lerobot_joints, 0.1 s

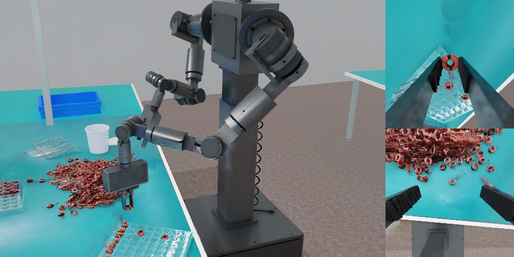R joints 111 -105 -100 -87 -28 93 24, 455 -118 160, 39 -1 -92, 0 -100 0, 96. L joints 48 83 -62 -57 -18 98 38, 611 332 87, 0 -1 -100, -96 -28 0, 24. Torso joints 136. Base. Camera 826 1717 901, -31 -89 -34, -95 33 0
{"right_j1.pos": 111.2, "right_j2.pos": -105.2, "right_j3.pos": -100.3, "right_j4.pos": -87.1, "right_j5.pos": -28.0, "right_j6.pos": 93.4, "right_j7.pos": 23.7, "right_grip.pos": 100, "left_j1.pos": 47.5, "left_j2.pos": 82.6, "left_j3.pos": -61.8, "left_j4.pos": -56.7, "left_j5.pos": -18.2, "left_j6.pos": 97.6, "left_j7.pos": 38.4, "left_grip.pos": 25, "t1.pos": 136.0, "forward.pos": 0.0, "left.pos": 0.0, "turn_left.pos": 0.0}

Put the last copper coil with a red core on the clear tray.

{"right_j1.pos": 111.2, "right_j2.pos": -105.2, "right_j3.pos": -100.3, "right_j4.pos": -87.1, "right_j5.pos": -28.0, "right_j6.pos": 93.5, "right_j7.pos": 23.7, "right_grip.pos": 100, "left_j1.pos": 49.7, "left_j2.pos": 77.7, "left_j3.pos": -64.3, "left_j4.pos": -61.4, "left_j5.pos": -19.6, "left_j6.pos": 99.2, "left_j7.pos": 41.6, "left_grip.pos": 0, "t1.pos": 136.0, "forward.pos": 0.0, "left.pos": 0.0, "turn_left.pos": 0.0}
